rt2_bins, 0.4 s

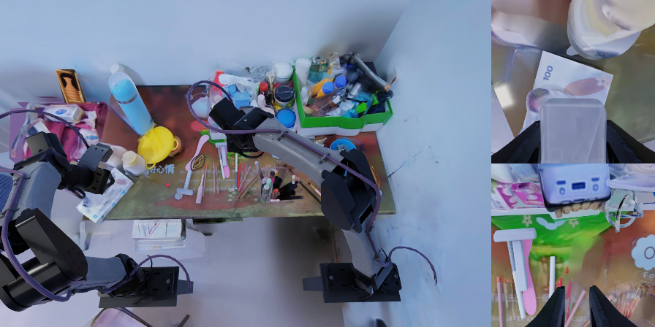R 386 5 118, 41 -2 -91, 2 -100 3, 17. L 278 423 103, 30 -10 -95, -32 -95 0, 41. Camera -23 13 854, 42 -1 -91, -2 -100 0

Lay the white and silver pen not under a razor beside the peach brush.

0 132 145 102 126 128 116 212 127 134 103 125 130 126 175
